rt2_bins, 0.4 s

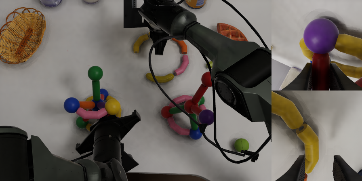R 476 -54 38, 37 -11 -92, 93 -3 38, 29. L 217 81 50, 74 7 -66, -41 84 -36, 17. Camera -2 4 805, 36 1 -93, 2 -100 -1

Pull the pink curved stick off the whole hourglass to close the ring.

0 100 145 159 143 142 128 128 128 128 128 128 128 128 244
